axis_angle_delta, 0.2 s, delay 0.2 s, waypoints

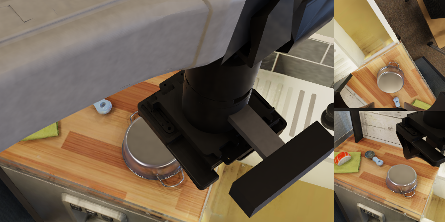R 257 -105 151, 1 2 -100, -82 57 0, 52. Camera 15 -171 596, 48 16 -86, 32 -95 0

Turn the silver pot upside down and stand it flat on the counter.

position: -0.5 -0.3 0.1; rotation: -0.44 0.73 -0.53 2.7; gripper: 5.2
